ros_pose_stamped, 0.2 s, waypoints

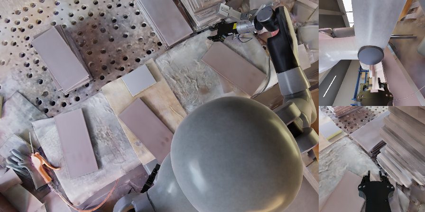R 437 -361 82, 46 49 -74, 72 -69 0, 34. L 55 141 58, 51 -86 0, 0 0 -100, 35. Camera 134 84 1100, 13 -8 -99, -50 -87 0
right_pose: {position: {x: 0.4366, y: -0.3608, z: 0.0820}, orientation: {x: -0.858, y: -0.367, z: -0.330, w: 0.142}}
right_gripper: {position: 0.0345}
left_pose: {position: {x: 0.0552, y: 0.1410, z: 0.0579}, orientation: {x: -0.186, y: 0.681, z: -0.683, w: 0.187}}
left_gripper: {position: 0.0348}

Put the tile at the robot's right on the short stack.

right_pose: {position: {x: 0.4356, y: -0.3618, z: 0.0748}, orientation: {x: -0.859, y: -0.367, z: -0.329, w: 0.142}}
right_gripper: {position: 0.0339}
left_pose: {position: {x: 0.0550, y: 0.1410, z: 0.0580}, orientation: {x: -0.186, y: 0.681, z: -0.683, w: 0.188}}
left_gripper: {position: 0.0339}
